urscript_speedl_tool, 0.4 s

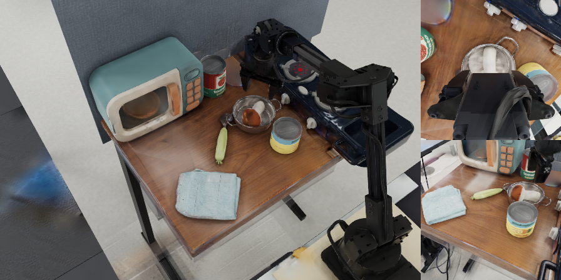R 109 696 646, 2 100 -3, 89 -3 -46, 55. Camera 790, 0 81 59, 100 0 0

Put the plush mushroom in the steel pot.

speedl(in_tool([0.001, -0.001, -0.001, 0.00, 0.00, 0.00]), a=5)
rq_move(0)
